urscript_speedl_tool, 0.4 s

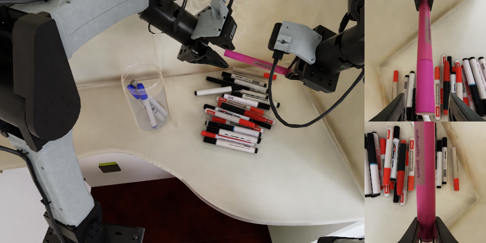R 201 388 370, -29 84 47, 36 -36 86, 14. L 71 378 419, 79 61 -8, -36 35 -87, 40. Camera 600, -5 83 55, 100 6 0

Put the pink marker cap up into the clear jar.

speedl(in_tool([-0.002, 0.000, 0.001, 0.00, 0.00, 0.00]), a=5) # right
rq_move(255) # right
speedl(in_tool([0.000, 0.000, 0.001, 0.00, 0.00, 0.00]), a=5) # left
rq_move(148) # left
